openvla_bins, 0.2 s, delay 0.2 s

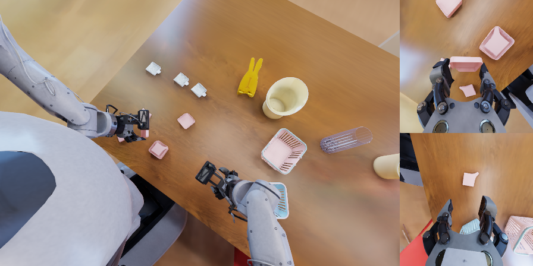R 69 176 726, -35 -1 94, 58 -78 21, 65. L -234 -11 798, 49 9 87, 6 99 -14, 62. Camera 847, 1 -25 -97

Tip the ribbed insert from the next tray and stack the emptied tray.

128 128 128 128 128 128 139 134 133 126 131 107 146 101
